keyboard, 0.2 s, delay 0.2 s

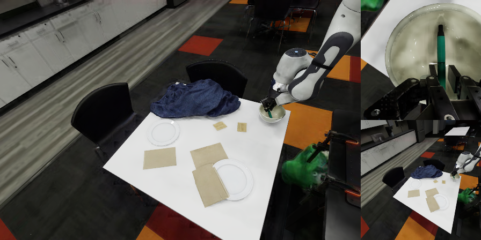R 393 737 680, -3 100 8, -98 -1 -20, 23. Camera 791, -9 75 66, 99 12 0

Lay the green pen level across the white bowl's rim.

-
